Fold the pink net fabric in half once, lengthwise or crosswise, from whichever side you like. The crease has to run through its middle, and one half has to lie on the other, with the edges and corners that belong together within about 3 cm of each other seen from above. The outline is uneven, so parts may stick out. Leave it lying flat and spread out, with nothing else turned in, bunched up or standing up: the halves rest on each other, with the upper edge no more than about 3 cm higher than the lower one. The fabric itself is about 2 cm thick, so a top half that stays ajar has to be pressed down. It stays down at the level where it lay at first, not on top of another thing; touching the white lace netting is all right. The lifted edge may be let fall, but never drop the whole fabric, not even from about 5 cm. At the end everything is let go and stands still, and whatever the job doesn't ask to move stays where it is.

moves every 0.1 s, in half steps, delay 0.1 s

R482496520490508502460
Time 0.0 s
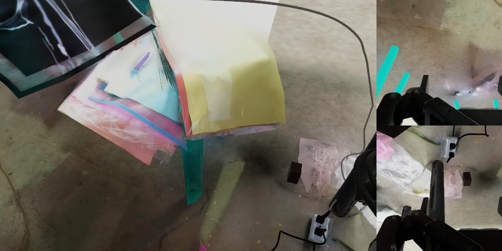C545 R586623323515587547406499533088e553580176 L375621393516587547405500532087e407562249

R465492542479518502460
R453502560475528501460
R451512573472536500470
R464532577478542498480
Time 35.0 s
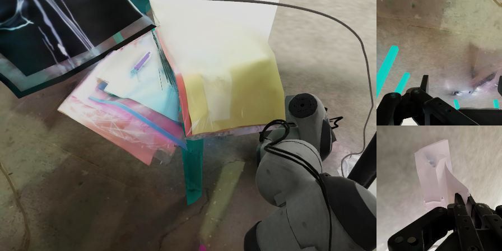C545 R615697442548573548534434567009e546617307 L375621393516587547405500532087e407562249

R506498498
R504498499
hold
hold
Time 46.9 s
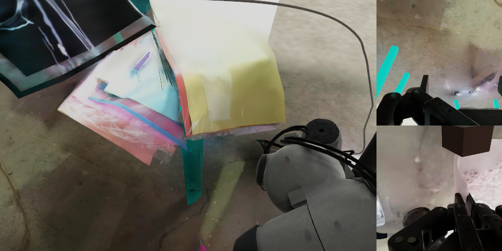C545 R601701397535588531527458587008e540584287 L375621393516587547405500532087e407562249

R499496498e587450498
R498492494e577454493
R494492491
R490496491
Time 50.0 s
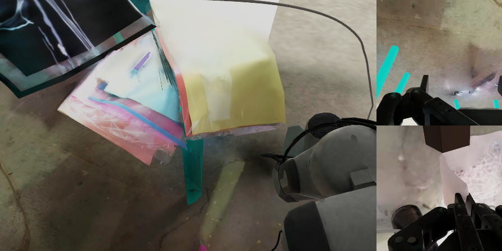C545 R604694402535586536530453583008e552577286 L375621393516587547405500532087e407562249

R507428551517502500492
R511446560520502501492
R512462568520502501492
R518484579520502501492
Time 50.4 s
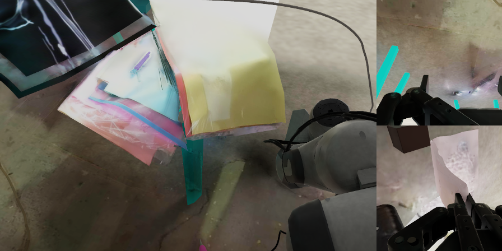C545 R606684410536583543531446578008e553578287 L375621393516587547405500532087e407562249

R520504589519502503492
R521528591514502503492
R521544593509502501492
R519550587506502500492
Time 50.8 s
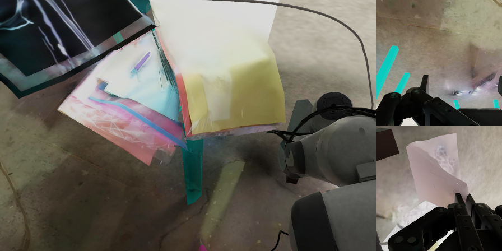C545 R610685420536581547533442575008e555583293 L375621393516587547405500532087e407562249

R516548578
R509542567
R505528550
R503520542
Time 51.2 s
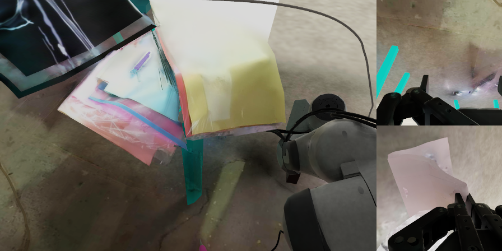C545 R613692429537580548532441574008e557591300 L375621393516587547405500532087e407562249

R501514536499502503492
R500512532
R499510530
R500512528
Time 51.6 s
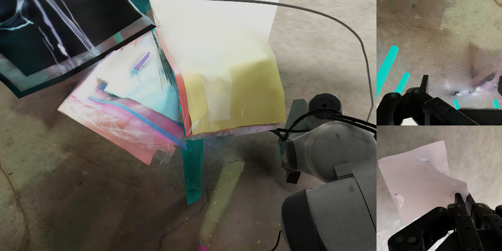C545 R613694432538580547532441574008e558596302 L375621393516587547405500532087e407562249

R501514525
R501514523
R500512522
R498508516
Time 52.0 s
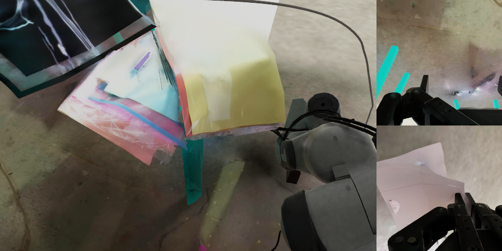C545 R614696435538580547532441574008e559598304 L375621393516587547405500532087e407562249

R496504512
R495500510
R495500509
R494498507
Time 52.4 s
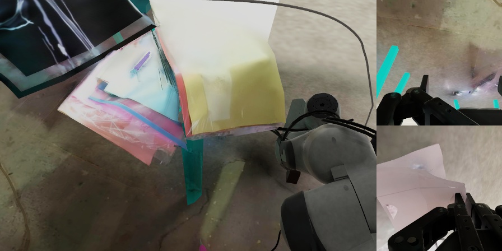C545 R614697436538580547532441574008e559600305 L375621393516587547405500532087e407562249

R496498506
R497498503
hold
hold
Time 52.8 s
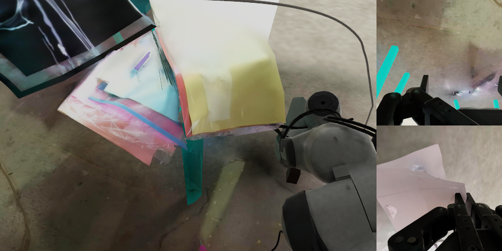C545 R614696436537580547534441573008e560600305 L375621393516587547405500532087e407562249

hold
hold
hold
hold
hold
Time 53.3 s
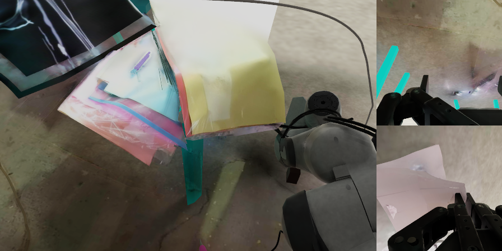C545 R614696437537580547534441574008e560600305 L375621393516587547405500532087e407562249

hold
hold
R500500500500500500532
R500500500500500500532
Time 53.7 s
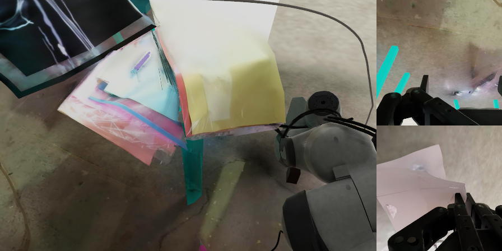C545 R614696437537580547533441574009e560600305 L375621393516587547405500532087e407562249

R500500500500500500530
R500500500500500500521
R500500500500500500511
hold
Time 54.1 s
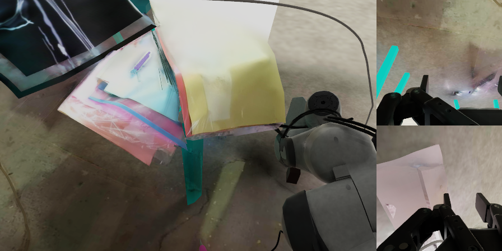C545 R614696437537580547533441574040e560600305 L375621393516587547405500532087e407562249

hold
hold
hold
hold
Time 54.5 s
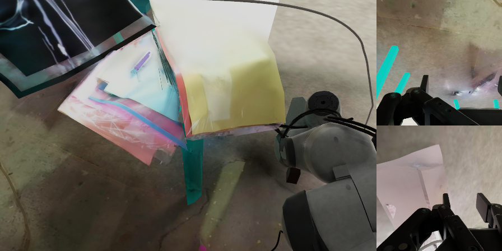C545 R614696437537580547533441574040e559599304 L375621393516587547405500532087e407562249

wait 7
R495478487502500499500
R490458476506500498500
R484438455506500498500
R478426433
R478436427
R481452430501500497500
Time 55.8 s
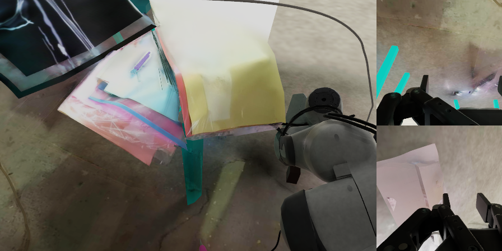C545 R611689433537579548533440573040e557594301 L375621393516587547405500532087e407562249

R487468439
R495480448499500498500
R498484456
R499484460
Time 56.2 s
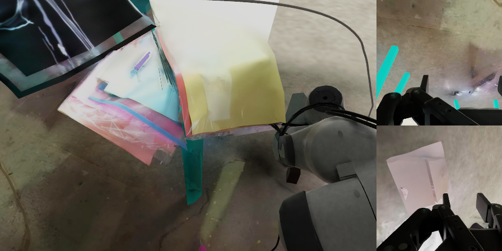C545 R609686427537580547534442574040e554588297 L375621393516587547405500532087e407562249

R500482461
R497482465500500496500
R497484471
R499486475
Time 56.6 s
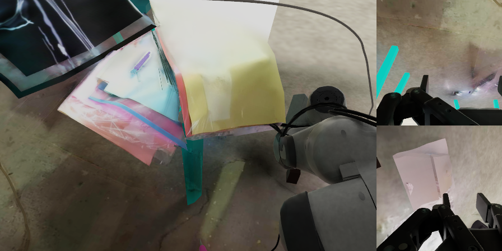C545 R609684425537581546534442574040e554586295 L375621393516587547405500532087e407562249

R502490478
R503490480
R503490481
R504490483
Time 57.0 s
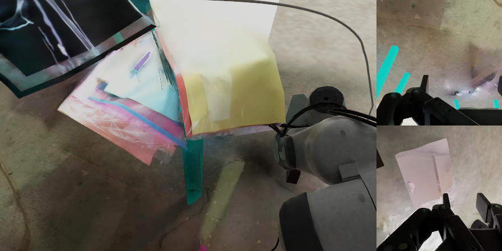C545 R609684424537581546533442575040e553585294 L375621393516587547405500532087e407562249

R501492487
R501494491
R500498496
hold
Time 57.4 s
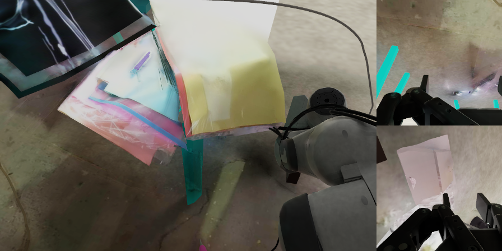C545 R609683422538580547533441574040e553584293 L375621393516587547405500532087e407562249

hold
hold
hold
hold
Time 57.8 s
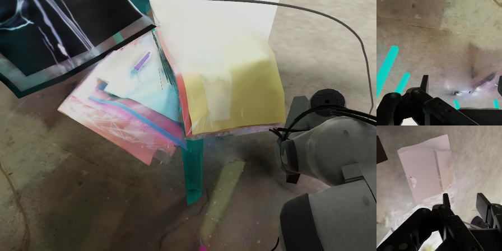C545 R609683422538580547533441574040e553584293 L375621393516587547405500532087e407562249

hold
hold
hold
hold
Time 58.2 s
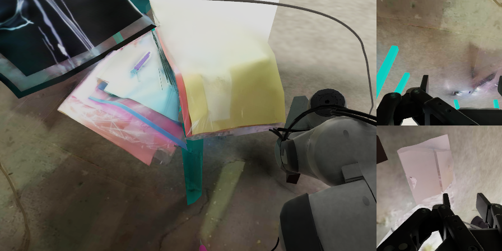C545 R609683422538580547533441574040e553584293 L375621393516587547405500532087e407562249

hold
hold
hold
hold
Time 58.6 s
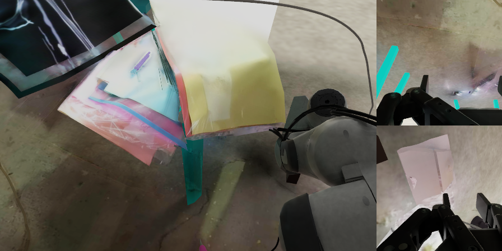C545 R609683422538580547533441574040e553584293 L375621393516587547405500532087e407562249

hold
hold
hold
hold
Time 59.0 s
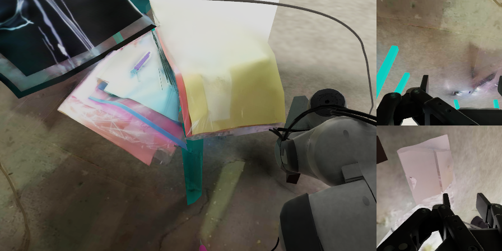C545 R609683422538580547533441574040e553584293 L375621393516587547405500532087e407562249

done
